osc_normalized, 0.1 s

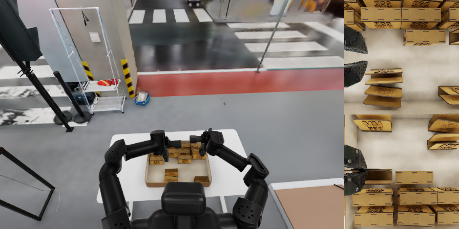R 513 -193 163, 2 14 -99, 100 -5 1, 3. L 491 59 153, 0 -14 -99, -100 5 -1, 14. Camera -98 42 1249, 69 -3 -72, -5 -100 -1

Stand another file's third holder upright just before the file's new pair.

[0.022, 0.001, -0.083, 0.000, 0.000, 0.000, 1.00, -0.036, -0.086, -0.008, -0.041, -0.004, 0.003, 0.71]
